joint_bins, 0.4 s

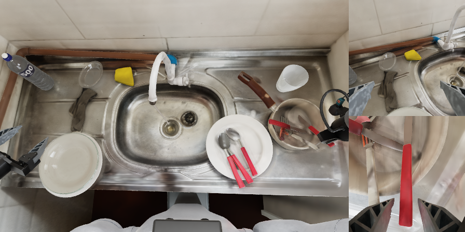R joints -110 66 59 -105 104 38 41, 264 -444 113, -17 -5 -98, 29 -96 0, 28. L joints 3 52 -23 -124 -75 41 -52, 253 403 285, 76 -29 -58, -37 -93 -1, 83. Camera 157 1 837, 26 5 -97, 0 -100 -6

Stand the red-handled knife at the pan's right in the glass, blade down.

126 127 128 127 130 127 124 82 128 128 128 128 128 128 128 255
